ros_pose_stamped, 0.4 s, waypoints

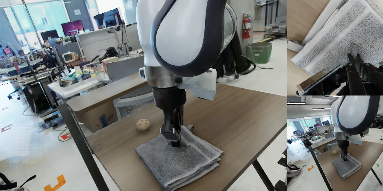R 569 202 46, -1 2 -100, -58 81 2, 9. Camera 272 436 358, 80 -45 -40, -56 -81 -20
pose: {position: {x: 0.5689, y: 0.2024, z: 0.0464}, orientation: {x: 0.305, y: -0.952, z: -0.012, w: 0.002}}
gripper: {position: 0.0091}

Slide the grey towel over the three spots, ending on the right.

pose: {position: {x: 0.5747, y: 0.2337, z: 0.0480}, orientation: {x: 0.295, y: -0.956, z: 0.001, w: 0.002}}
gripper: {position: 0.0000}
